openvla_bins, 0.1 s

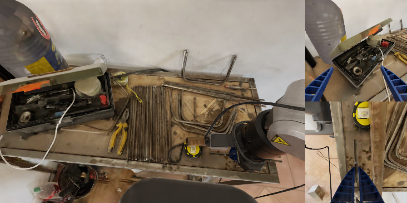R 254 167 523, 0 49 87, 9 -87 49, 7. L -496 60 441, 52 -58 62, 84 48 -26, 102. Camera 622, 0 -49 -87

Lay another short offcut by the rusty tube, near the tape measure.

127 130 132 128 128 128 0 128 128 128 128 128 128 255
